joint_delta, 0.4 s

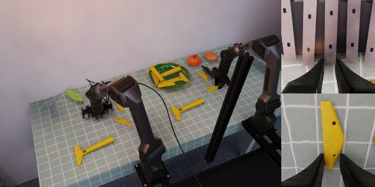R joints -1 109 -55 1 39 -91, 312 -292 12, 1 -1 -100, 100 -1 1, 24. L joints 21 118 -68 -16 35 40, 383 408 15, 21 -3 -98, -15 -99 0, 17. Camera -459 557 1016, 64 -29 -71, -42 -91 0

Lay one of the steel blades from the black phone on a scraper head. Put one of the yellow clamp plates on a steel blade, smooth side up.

R500492496503516496493 L474444543507512466495
